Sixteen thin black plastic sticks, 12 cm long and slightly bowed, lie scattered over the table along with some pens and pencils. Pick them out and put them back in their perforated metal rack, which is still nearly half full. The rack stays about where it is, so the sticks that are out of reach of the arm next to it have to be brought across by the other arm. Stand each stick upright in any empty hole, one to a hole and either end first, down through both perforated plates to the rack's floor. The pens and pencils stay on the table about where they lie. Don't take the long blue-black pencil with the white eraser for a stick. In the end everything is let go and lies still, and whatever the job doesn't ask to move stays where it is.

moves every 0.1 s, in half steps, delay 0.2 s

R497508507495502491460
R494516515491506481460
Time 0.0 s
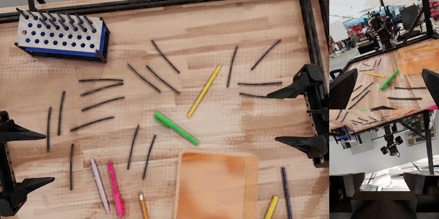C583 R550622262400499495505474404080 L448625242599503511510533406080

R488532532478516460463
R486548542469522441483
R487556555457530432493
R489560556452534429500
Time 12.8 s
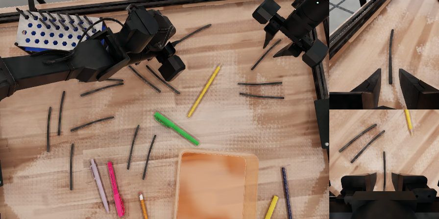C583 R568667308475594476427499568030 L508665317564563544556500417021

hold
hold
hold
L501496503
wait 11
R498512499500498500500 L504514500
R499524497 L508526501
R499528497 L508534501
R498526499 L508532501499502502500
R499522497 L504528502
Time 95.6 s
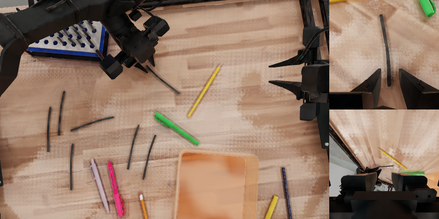C583 R559646289423561515509534406030 L491671298543578455427501431021

L500508500500500500478
L500502500500500500489
hold
hold
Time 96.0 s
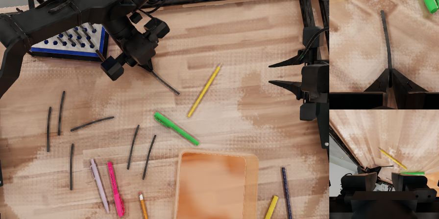C583 R559646289423561515509534406030 L491673298544578455428501431003

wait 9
L499488491507502503497
L501474483515506506497
L485440478539518510497
L467412481558526512497
L442394497571536511497
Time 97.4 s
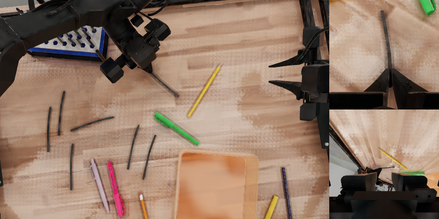C583 R559646289423561515509534406030 L491670296539583460425503433003

L426392510573540512497
L413394521574542514497
L411396525576540515497
L408398528575538519497
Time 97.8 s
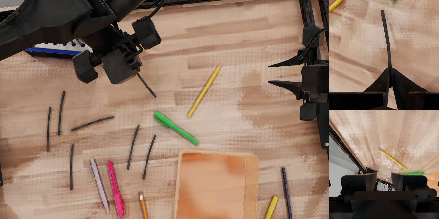C583 R559646289423561515509534406030 L479649296527596495410523462003

L406396527573536522497
L400396525571532526497
L398400524570528530497
L398414526566518533497
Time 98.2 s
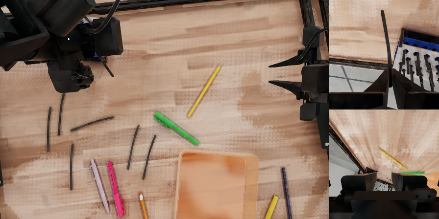C583 R559646289423561515509534406030 L461628301519591538402520500003

L398426524565512536497
L422478521548504529497
L445526516533498520497
L475552509516498509497
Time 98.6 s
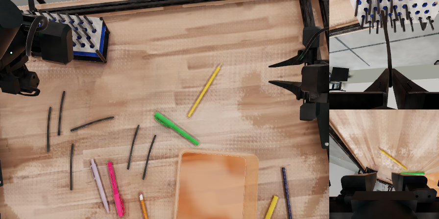C583 R559646289423561515509534406030 L441613306508568573402493517003

L492552503506500502497
L500538500
L502524501
L500510500
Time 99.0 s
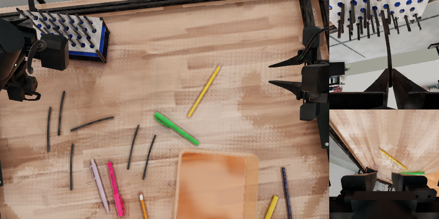C583 R559646289423561515509534406030 L436622308504561579402485516003

hold
hold
hold
hold
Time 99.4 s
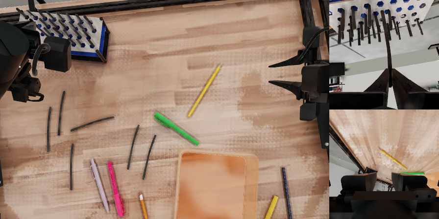C583 R559646289423561515509534406030 L436624308504561579402485516003

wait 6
L502506501
L502514501
L500516500
L500518500
L502524501
L502530501
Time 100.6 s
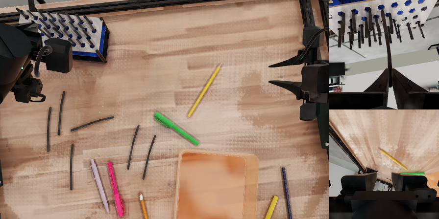C583 R559646289423561515509534406030 L436626308504561579402486516003

L500534500
L500534500
L500536500
L502532501
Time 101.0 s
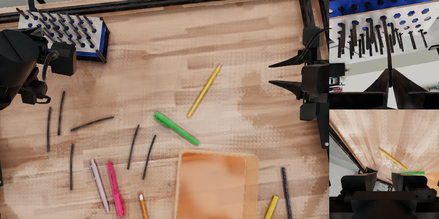C583 R559646289423561515509534406030 L436632308504561579402486516003

L500534500
L500536500
L500532500
L500522500
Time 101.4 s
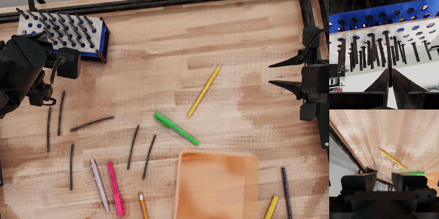C583 R559646289423561515509534406030 L436639308504561579402486516003

L499510502
L500504500
hold
hold
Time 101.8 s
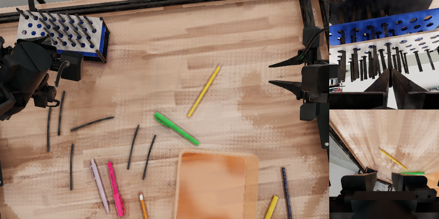C583 R559646289423561515509534406030 L436642308504561579402486516003

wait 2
L499500502500498500514
L499500502500498500508
L501484498498500499505
L501468494
L509482463474512504500
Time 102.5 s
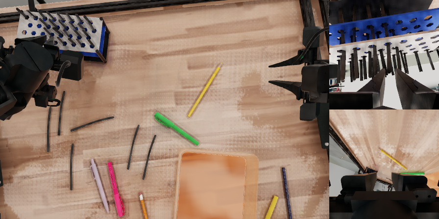C583 R559646289423561515509534406030 L437642308504561579402486516012

L520510432450524509500
L522548407425526512511
L520572398414522513511
L515578389406512512507
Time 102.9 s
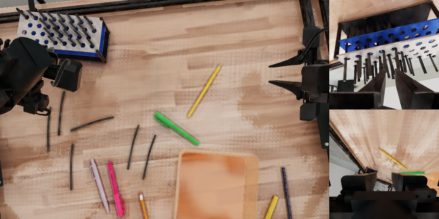C583 R559646289423561515509534406030 L439641299508578562405487529013

L511572387404504511500
L506564385403494513500
L502556383403486517500
L499544386406478521500
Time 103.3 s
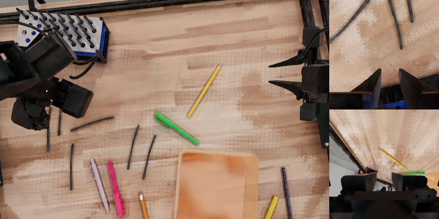C583 R559646289423561515509534406030 L441655277502600502408501539021

L500536393409474524500
L502524414425474522500
L501516431439476520500
L501508457461484514500
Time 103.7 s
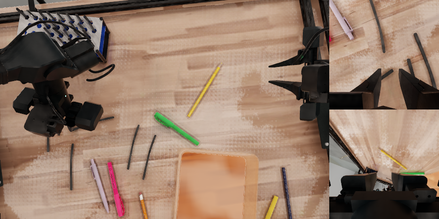C583 R559646289423561515509534406030 L441664256493582443402507521021

L500506474476488511500
L500502489491494507500
hold
hold
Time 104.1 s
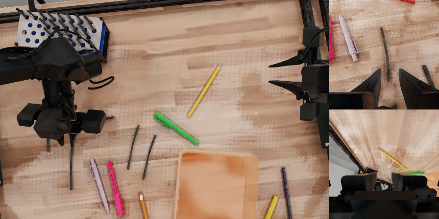C583 R559646289423561515509534406030 L441665248494564424400501509021

hold
L500512496
L498524490
L499532491
L499532491
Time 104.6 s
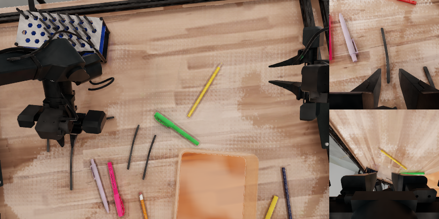C583 R559646289423561515509534406030 L441667247494564423400500508021

L500526496
L501518498
L500510500498500499479
L501504498498500499479
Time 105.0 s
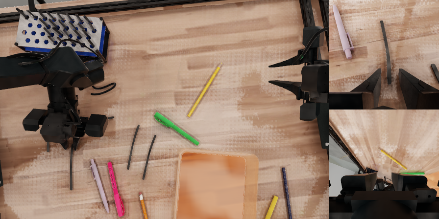C583 R559646289423561515509534406030 L441672246494564423400500509021

L500502500500500500489
hold
hold
hold
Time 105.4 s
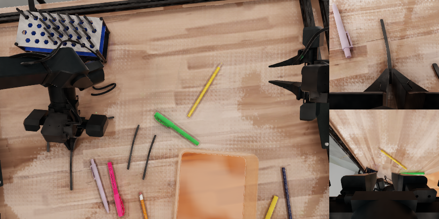C583 R559646289423561515509534406030 L441673246494563423400500508003

L500488511505502498497
L498476519508504497497
L492450544524508491497
L487430566539512486497
L481424590557520483497
L480430602568524483497
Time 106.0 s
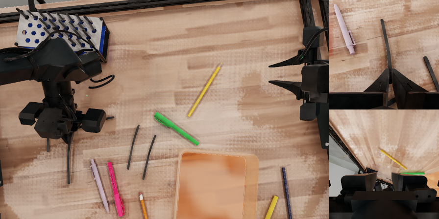C583 R559646289423561515509534406030 L441667252494572431401504512003

L478428608573522488497
L478424608574518490497
L475418605574514495497
L476414603574510495497
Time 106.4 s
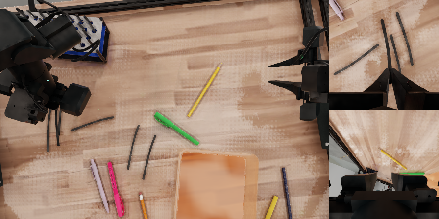C583 R559646289423561515509534406030 L437652272496596471405504529003

L473408599572502498497
L471404599570498499497
L471406594568492499497
L469410593568488499497
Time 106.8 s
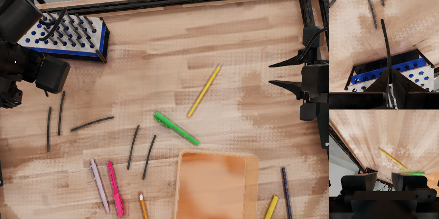C583 R559646289423561515509534406030 L432635293498598521406491534003

L484444578554484495497
L496474566543482490497
L504502536524490491497
L503514514509496493497
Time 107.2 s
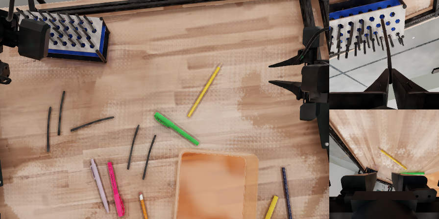C583 R559646289423561515509534406030 L428621310497580560404482520003

L501514503
L500506500
hold
hold
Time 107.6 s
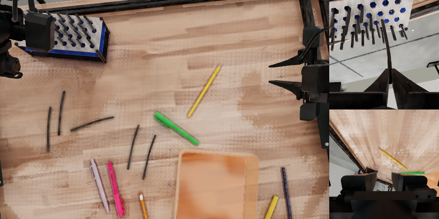C583 R559646289423561515509534406030 L429623314498576565403484516003

L501508498
L501514498
L500518500
L500518500
L500526500
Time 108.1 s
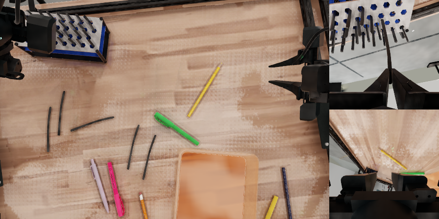C583 R559646289423561515509534406030 L429624313498576565403484516003

L501530498
L500534500
L500534500
L502534501
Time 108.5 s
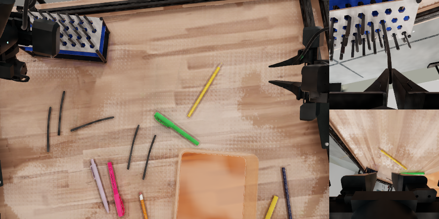C583 R559646289423561515509534406030 L429629313498576565403484516003

L500534500
L497536501
L498540499499500497497
L498534499
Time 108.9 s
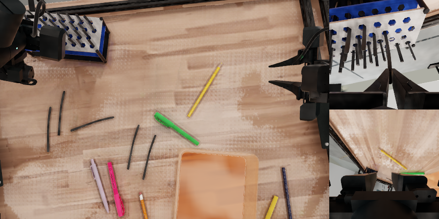C583 R559646289423561515509534406030 L429636313498576565403484516003

L498526499
L499510502
hold
hold
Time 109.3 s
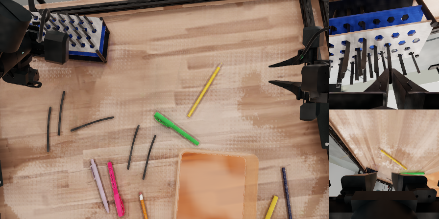C583 R559646289423561515509534406030 L429642313499576565402485516003

hold
L498500499498500499514
L500498500498500499508
L500486496500500500505
L500468496
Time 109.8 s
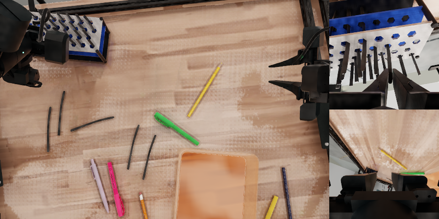C583 R559646289423561515509534406030 L429642314499576564402486516009

L506468476499484478500
L514476456495470455500
L521500441490458437511
L521520440487454434511
